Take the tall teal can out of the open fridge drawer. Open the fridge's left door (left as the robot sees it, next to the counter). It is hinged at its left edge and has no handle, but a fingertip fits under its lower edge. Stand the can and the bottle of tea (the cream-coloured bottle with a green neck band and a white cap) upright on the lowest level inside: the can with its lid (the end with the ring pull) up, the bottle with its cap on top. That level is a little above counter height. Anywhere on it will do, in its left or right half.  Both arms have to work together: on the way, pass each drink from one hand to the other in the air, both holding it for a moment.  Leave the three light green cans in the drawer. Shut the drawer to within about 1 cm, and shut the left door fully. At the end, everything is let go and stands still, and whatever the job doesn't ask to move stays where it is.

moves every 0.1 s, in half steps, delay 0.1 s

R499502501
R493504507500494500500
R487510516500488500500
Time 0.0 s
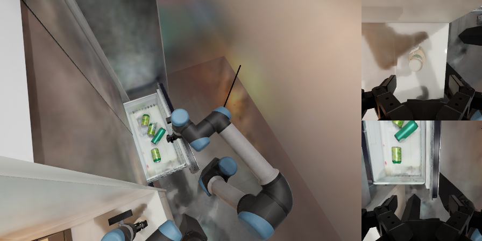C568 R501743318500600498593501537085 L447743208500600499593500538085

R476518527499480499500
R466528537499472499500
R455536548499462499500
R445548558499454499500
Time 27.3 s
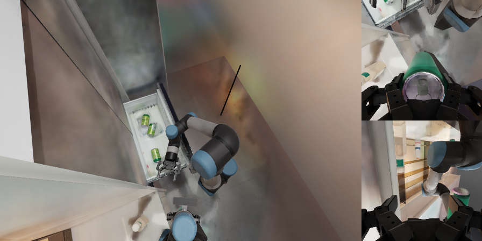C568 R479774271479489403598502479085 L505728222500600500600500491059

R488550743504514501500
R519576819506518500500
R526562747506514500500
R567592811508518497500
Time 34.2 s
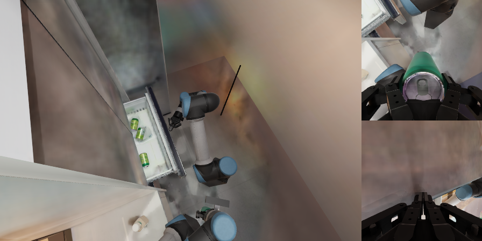C568 R480836364456500410590500456001 L535729222500600500598500481059

R455498481 L524498501
R455498481 L524498501
R455498481 L524498501
R452498481 L524498501500502500490
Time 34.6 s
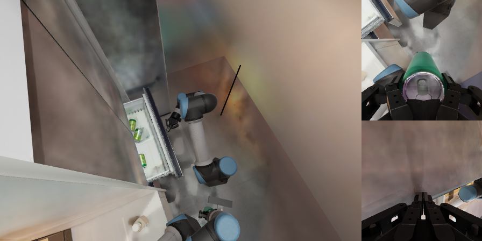C568 R475835362456500410590500456001 L538729222500600500598500479059

R452498481 L525498500
R452498481 L527498501500504500490
R450498479 L527498501
R450498479 L527498501
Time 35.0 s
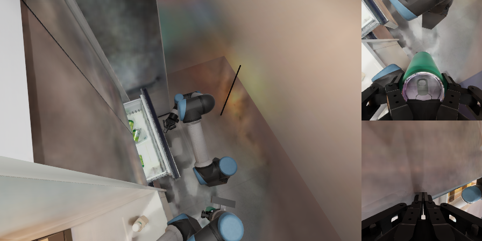C568 R470835360456500410590500456001 L540729222500600500598500479059

R455498481 L524498501
R455498481 L524498501
R455498481 L524498501500504500490
R455498481 L525498500
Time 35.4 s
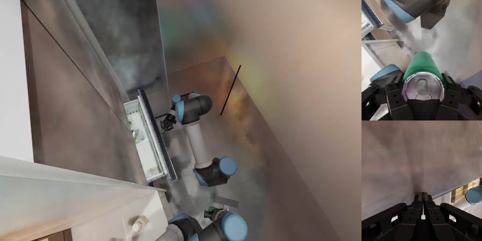C568 R464835358456500410590500456001 L543729222500600500597500478059

R452498481 L527496501
R450500479 L527496501
R450500479 L527496501
R450500479 L527496501501502499490
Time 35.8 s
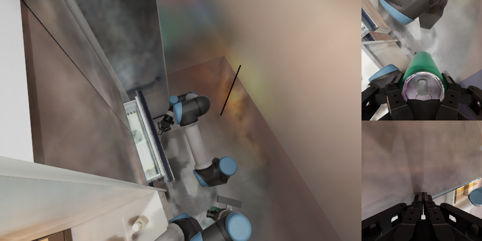C568 R459835355456500410590500456001 L546729222500600500597500476059

R455500481 L524498501
R455498481 L524498501501504499490
R455498481 L524498501
R453498479 L525498500
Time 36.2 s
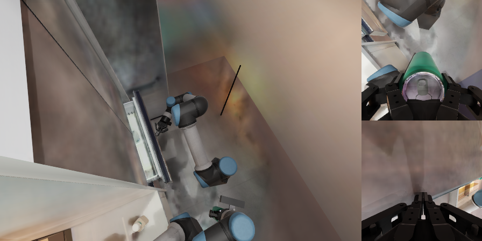C568 R454835353456500410590500456001 L549729222500600500597500476059

R452498481 L525498500
R450500479 L525498500500502500490
R450500479 L527496501
R450500479 L527496501500504500490
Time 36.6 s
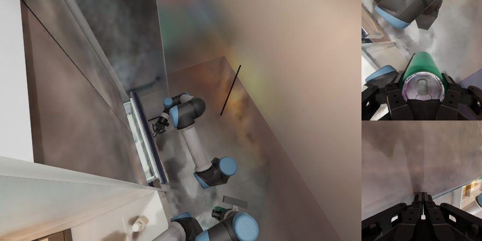C568 R448835351456500410590500456001 L551729222500600500597500475059

R455500481 L524496501
R455498481 L524496501
R455498481 L524498501
R455498481 L525498500
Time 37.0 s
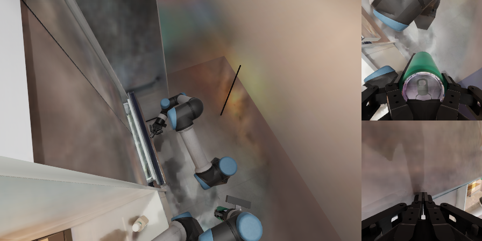C568 R443835349456500410590500456001 L554729222500600500596500473059

R453498479 L527498501500504500490
R453500479 L527496501
R452500478 L527496501
R452500478 L525496500
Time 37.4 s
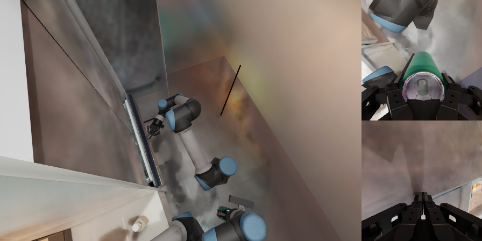C568 R438835347456500410590500456001 L557729222500600500596500472059

R455500481 L525496500
R457500480 L523498500
R460500483 L523498500501502499490
R463500483 L520498500
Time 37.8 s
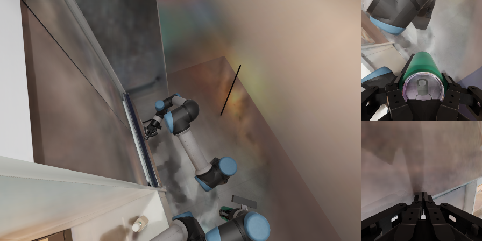C568 R433835345456500410590500456001 L560729222500600500596500472059

R467500485 L520496500
R469498486 L517496500
R472498486 L516496501500502500490
R473498487 L514496500
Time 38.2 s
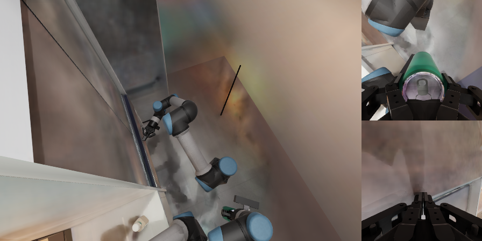C568 R429835343456500410590500456001 L562730222500600500596500471059

R477500489 L513496501
R479500490 L513498501
R482500490 L511498500
R482500490 L511498500
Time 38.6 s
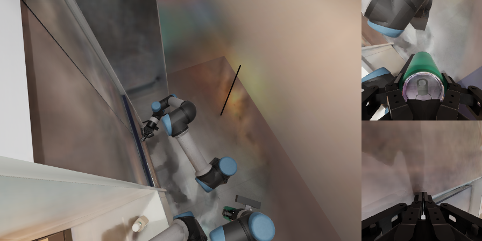C568 R426835342456500410590500456001 L563730222500600500596500471059

R483500492 L510496501501502499490
R486500492 L508496500
R486500492 L508496500
R487500493 L508496500
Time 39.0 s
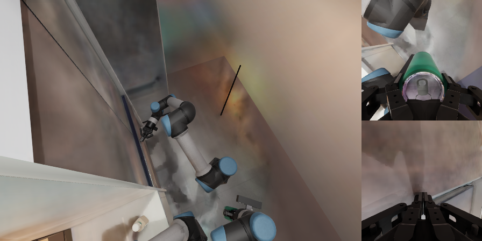C568 R424835342456500410590500456001 L564730222500600500595500470059

R487500493 L507496501
R489500494 L507496501
R489500494 L507496501
R490500493 L507496501
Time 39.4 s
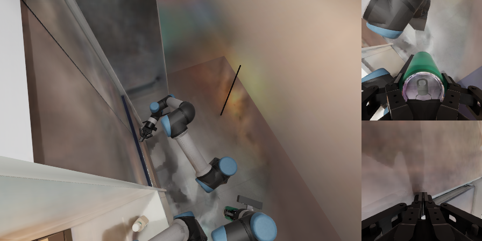C568 R423835341456500410590500456001 L565730222500600500595500470059

R490500493 L507496501
R490500493 L506498500
R490500493 L506498500
R490498493 L506498500
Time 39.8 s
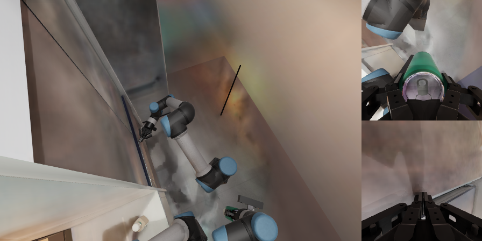C568 R422835341456500410590500456001 L565729222500600501595500470059

R489498494 L503498500500502500490
R491498494 L503500500
R493500496
R494500497
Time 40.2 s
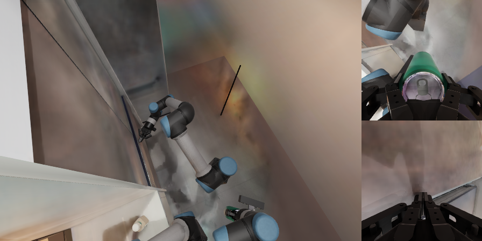C568 R421835340456500410590500456001 L566729222500600501595500469059

R496500496
R496500496
R497500497
hold
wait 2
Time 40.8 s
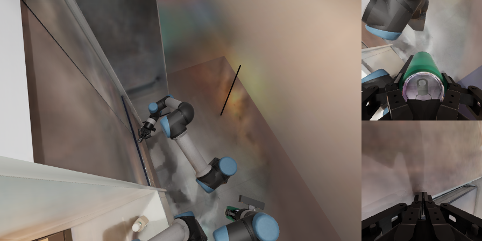C568 R421835340456500410590500456001 L566729222500600501595500469059

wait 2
R499500499
R496500499
R494500497
R494500497
R494500497
R494500497
R493500499
R493500499
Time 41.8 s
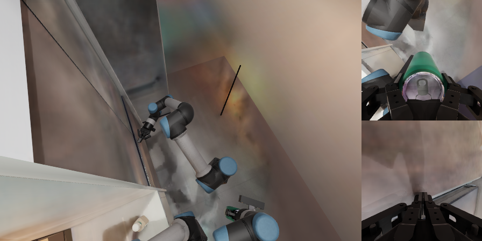C568 R420835340456500410590500456001 L566729222500600501595500469059

R493500499
R493500499
R493500499
R493500499
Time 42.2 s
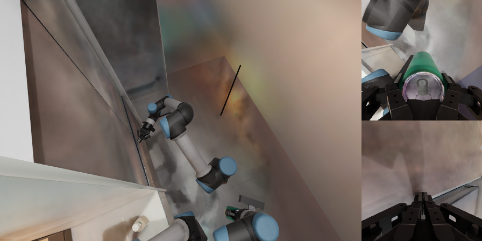C568 R419835339456500410590500456001 L566729222500600501595500469059

R493500499
R493500499
R493500499
R493500499
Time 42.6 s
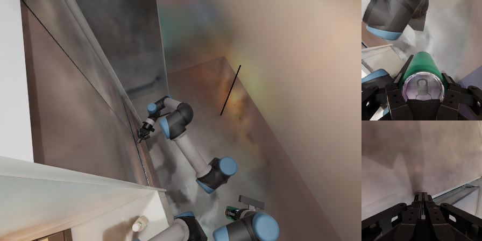C568 R418835339456500410590500456001 L566729222500600501595500469059

R493500499
R493500499
R500500500
hold
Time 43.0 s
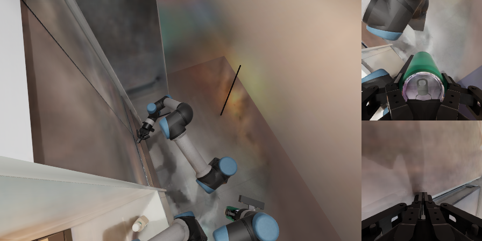C568 R418835339456499410590499456001 L566729222500600501595500469059

R503500500
R503498500
hold
R509484508
R513470515
R502444521493500504499
R492420526486500509499
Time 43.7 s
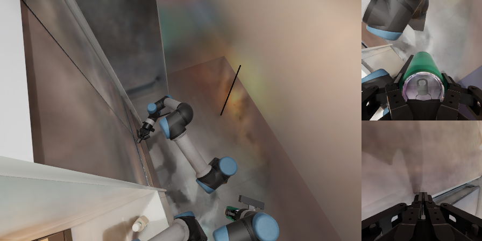C568 R419835339456499410590499456001 L566729222500600501595500469059

R483428520487500507499
R479446513489500506499
R479466504494500503499
R480482500
